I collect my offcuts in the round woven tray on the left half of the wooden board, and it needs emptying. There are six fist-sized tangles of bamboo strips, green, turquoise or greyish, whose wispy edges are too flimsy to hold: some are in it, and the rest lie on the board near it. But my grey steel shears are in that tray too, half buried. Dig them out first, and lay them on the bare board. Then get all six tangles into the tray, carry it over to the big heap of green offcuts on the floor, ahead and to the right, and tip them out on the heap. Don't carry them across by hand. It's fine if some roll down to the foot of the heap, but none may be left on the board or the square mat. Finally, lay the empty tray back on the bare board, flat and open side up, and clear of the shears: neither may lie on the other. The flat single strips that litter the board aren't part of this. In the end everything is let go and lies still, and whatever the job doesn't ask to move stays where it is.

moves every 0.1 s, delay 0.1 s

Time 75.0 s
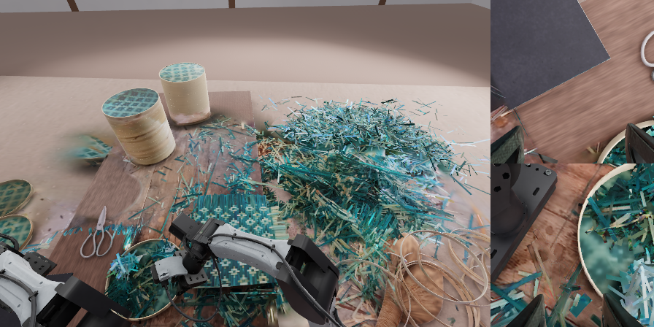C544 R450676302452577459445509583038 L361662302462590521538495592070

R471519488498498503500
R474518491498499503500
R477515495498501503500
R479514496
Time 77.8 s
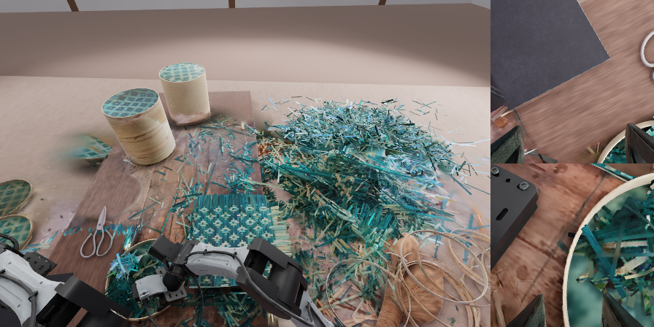C544 R434692296450575457442508581038 L361662302462590521538495592070

R496505496
R496505497
R496505496
R495505496
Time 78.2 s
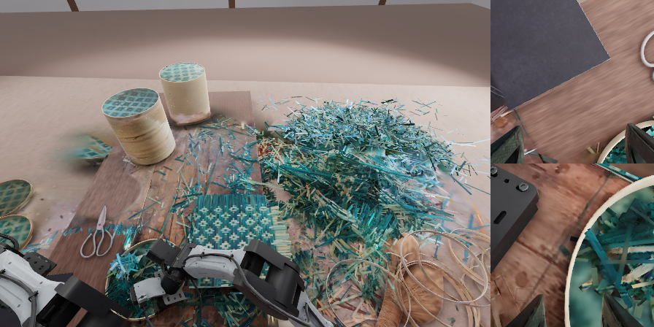C544 R433694295450575457442508581038 L361662302462590521538495592070

R496505497
R496506497
R496506497
R496505497
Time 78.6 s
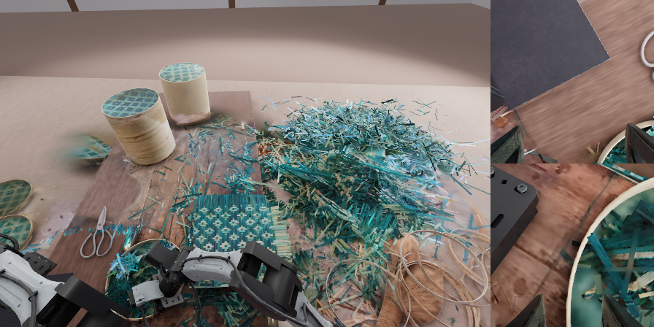C544 R431696293450575457442508581038 L361662302462590521538495592070

R496506497
R497507498
R498507499
R498508499
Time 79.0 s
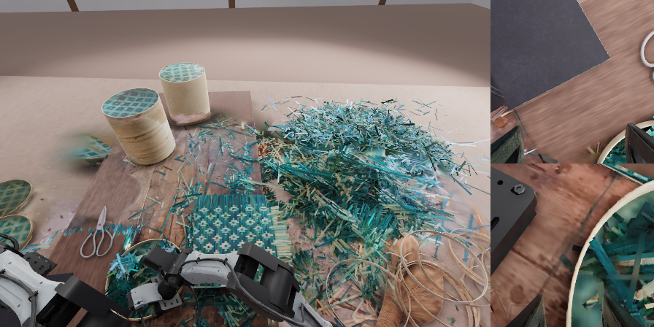C544 R430697292450575457442508581038 L361662302462590521538495592070

R499509499
R500508499
R501509499
R502510499
